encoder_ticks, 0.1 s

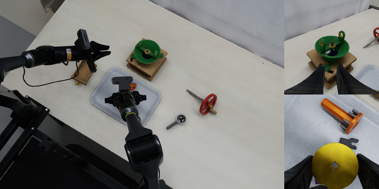R joints 52 106 -58 -12 27 24, 263 -7 61, 28 21 -94, 60 -80 0, 56. L joints -11 82 -32 60 -34 -43, 346 133 209, 70 -60 -38, -65 -76 0, 17. Camera -31 -272 1307, 26 17 -95, 54 -84 0
2635,3257,1389,1916,2352,2323,56,1923,2985,1687,2736,1657,1562,17

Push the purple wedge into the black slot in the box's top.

2573,3216,1446,1850,2248,2338,45,1834,3022,1706,2600,1664,1652,18
